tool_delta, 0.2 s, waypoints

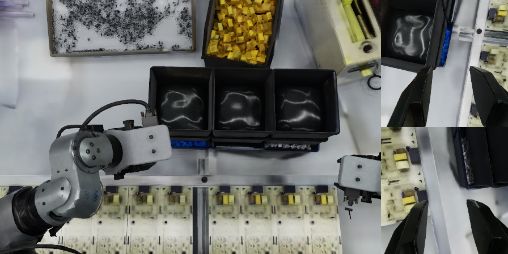R 266 736 100, -46 86 22, 20 -15 97, 36. L -75 658 132, 47 86 21, 14 17 -98, 36. Camera 886, -1 97 25, 100 1 0

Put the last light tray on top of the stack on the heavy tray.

R500500500500500500501 L498501501499500499500
